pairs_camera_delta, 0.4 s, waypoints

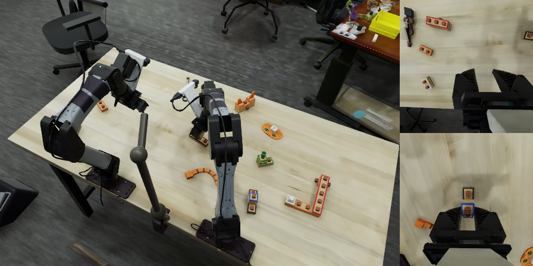R -1 0 1302, -24 49 84, 61 -60 52, 31. L -254 -109 1204, 12 27 96, 85 46 -24, 51. Camera 1064, 0 -63 -78

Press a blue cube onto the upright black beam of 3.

R: position x=+3 y=+1 z=-2 rotation rx=+1.0 ry=+0.7 rz=+0.1 grip=-31 | L: position x=+0 y=+0 z=+0 grip=-1
